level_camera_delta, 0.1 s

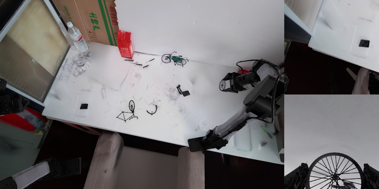R 504 795 394, -37 91 17, -8 15 -98, 67. L -513 549 191, -5 89 45, 99 -2 14, 94. Camera 854, 0 92 39, 100 0 0

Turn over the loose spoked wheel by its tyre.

R474506487491506537494 L500500500
